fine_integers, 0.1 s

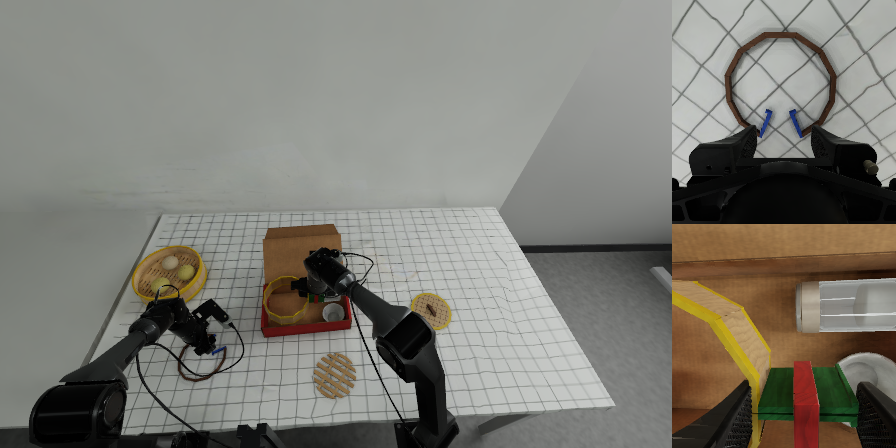R 361 -35 124, 20 7 -98, 4 -100 -7, 52. L 255 284 58, 7 -7 -99, 68 73 0, 57. Camera -94 -61 910, 68 -4 -73, -4 -100 2
36086,-3520,12364,-30539,-508,-3102,5167,25462,28390,5763,11213,28332,-552,5662

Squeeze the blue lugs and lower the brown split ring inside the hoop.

36210,-3455,12750,-30441,-490,-3255,3022,25475,28376,5773,11212,28319,-579,5728
